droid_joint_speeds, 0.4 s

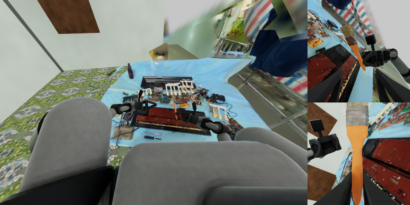R joints 33 26 17 -133 54 53 -39, 427 -113 160, 55 82 -15, 44 -44 -78, 16. L joints -12 49 -31 -101 64 19 -59, 473 47 212, 10 -99 0, -76 -8 65, 51. Torso joints 600. Base. Camera 62 59 662, 69 -1 -72, -1 -100 0

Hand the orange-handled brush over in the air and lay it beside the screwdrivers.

[-0.10, -0.10, -0.35, 0.20, -0.06, -0.24, -0.29, 1.00, 0.07, -0.08, 0.10, 0.06, 0.35, 0.06, 0.00, 0.42, 0.000, 0.000, 0.000, 0.000]
